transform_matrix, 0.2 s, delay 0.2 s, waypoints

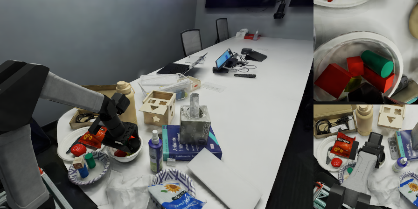R 368 43 66, 31 7 -95, 91 26 31, 66. Camera 60 -347 558, 65 55 -52, 63 -78 -3
matrix: -0.270 0.913 0.305 0.368 0.963 0.261 0.071 0.043 -0.014 0.313 -0.950 0.066; gripper: 0.066

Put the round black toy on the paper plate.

matrix: -0.279 0.912 0.302 0.369 0.960 0.270 0.071 0.043 -0.017 0.310 -0.951 0.066; gripper: 0.040
